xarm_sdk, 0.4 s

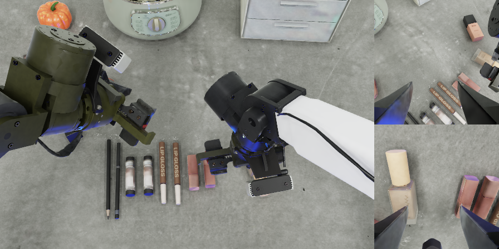R 286 -108 71, 11 2 -99, -18 98 0, 57. L 315 61 236, 51 -47 -73, -67 -74 1, 50. Camera 21 -10 703, 48 0 -88, -1 -100 0
right.set_servo_cartesian([286.5, -108.1, 70.9, 179.8, 6.5, -169.8])
right.set_gripper_position(547)
left.set_servo_cartesian([315.3, 61.5, 235.7, 179.3, -43.5, -41.8])
left.set_gripper_position(483)

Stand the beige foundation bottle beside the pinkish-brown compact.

right.set_servo_cartesian([291.7, -134.5, 74.0, 180.1, 10.8, -168.5])
right.set_gripper_position(557)
left.set_servo_cartesian([319.8, 45.9, 237.1, 179.7, -44.0, -41.9])
left.set_gripper_position(490)
